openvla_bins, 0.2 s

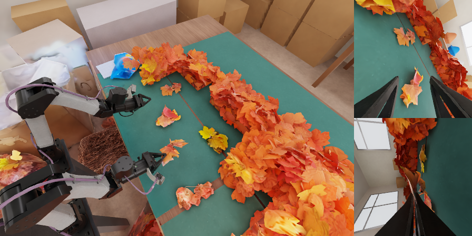R -59 165 719, 82 -32 47, -18 64 75, 1. L -172 -94 917, 70 -23 67, 63 -24 -74, 55. Camera 838, 0 -54 -84

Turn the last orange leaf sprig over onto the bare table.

139 137 140 148 125 138 0 136 143 122 121 128 109 136
